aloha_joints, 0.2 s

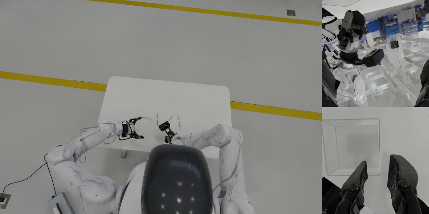R joints -1 -90 -61 -87 47 21 -10, 412 1 71, 41 34 -85, 62 -78 -1, 29. L joints 44 -33 -3 -79 -114 26 -28, 421 172 164, 29 -84 -47, 95 20 23, 119. Camera 26 37 1359, 42 3 -91, 10 -99 2
[0.763, -0.577, -0.061, -1.382, -1.981, 0.461, -0.497, 0.99, -0.025, -1.565, -1.060, -1.514, 0.817, 0.373, -0.181, 0.24]

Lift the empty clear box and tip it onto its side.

[0.763, -0.580, -0.060, -1.382, -1.979, 0.465, -0.497, 1.00, -0.046, -1.576, -1.063, -1.474, 0.814, 0.362, -0.172, 0.25]
